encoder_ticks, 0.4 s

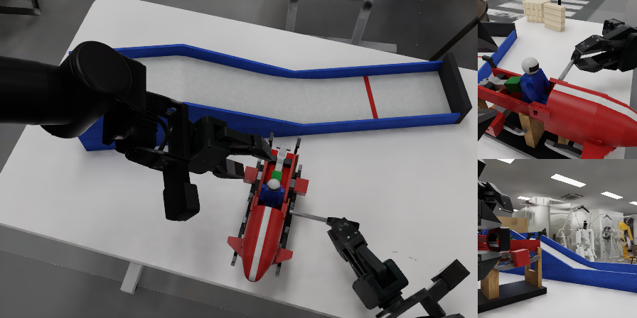R joints 96 -161 -20 -94 162 -18 80, 430 -70 108, 63 77 2, 1 2 -100, 24. L joints 80 136 43 -90 -9 -19 5, 483 100 151, 29 -71 -64, -31 56 -77, 61. Camera 151 7 853, 42 15 -90, 33 -94 0
3142,214,1825,979,3886,1849,2963,24,2963,3594,2540,1027,1951,1828,2106,61

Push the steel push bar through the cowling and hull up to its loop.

3136,212,1826,976,3884,1846,2959,0,2963,3594,2540,1027,1951,1828,2106,61
